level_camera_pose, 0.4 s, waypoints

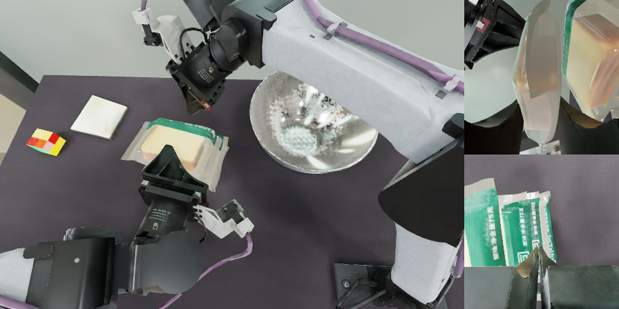R -96 383 269, -69 72 4, 32 25 92, 0. L -116 363 151, 22 27 94, -11 96 -25, 31. Camera 555, -2 92 39, 100 3 0
R476596317431572504532525592000 L471591288522527594489596475031

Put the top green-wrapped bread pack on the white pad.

R476598321431572504532525592000 L472586287523525594492597476029
